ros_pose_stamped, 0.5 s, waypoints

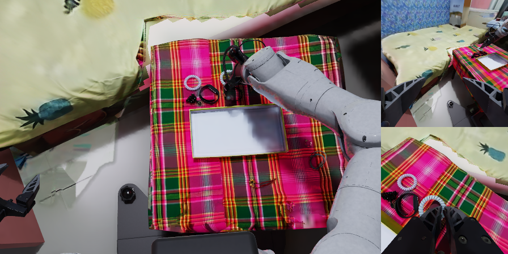R 552 -162 63, 39 18 -90, 56 -82 8, 7. L 256 403 261, 75 -33 -57, -38 -92 3, 79. Camera 86 14 1169, 27 -2 -96, -8 -100 0
right_pose: {position: {x: 0.5520, y: -0.1617, z: 0.0635}, orientation: {x: -0.929, y: -0.297, z: -0.219, w: 0.028}}
right_gripper: {position: 0.0068}
left_pose: {position: {x: 0.2563, y: 0.4032, z: 0.2611}, orientation: {x: 0.870, y: -0.166, z: 0.452, w: 0.104}}
left_gripper: {position: 0.0788}

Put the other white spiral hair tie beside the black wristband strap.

right_pose: {position: {x: 0.5650, y: -0.1414, z: 0.0422}, orientation: {x: -0.942, y: -0.262, z: -0.203, w: 0.052}}
right_gripper: {position: 0.0000}
